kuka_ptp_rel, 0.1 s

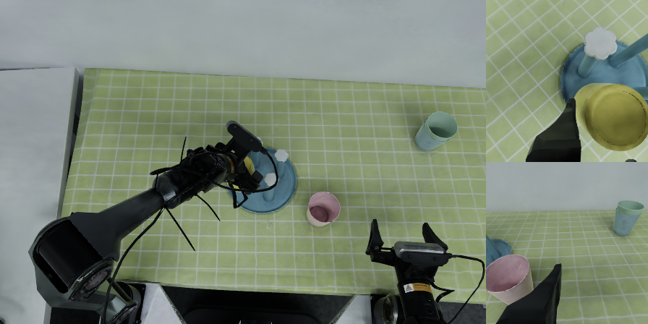R joints -5 -3 2 10 25 -10, 170 -298 144, 94 -3 -35, -3 -100 0, 100. L joints -41 91 -59 4 32 -7, 300 45 127, 37 -31 -88, -63 -78 0, 77. Camera -24 34 945, 38 1 -92, 4 -100 0

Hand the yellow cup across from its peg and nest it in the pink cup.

L: PTP_REL {A1 -0.18, A2 0.13, A3 -0.05, A4 0.33, A5 0.08, A6 -0.15}
L: GRIP(76.3)
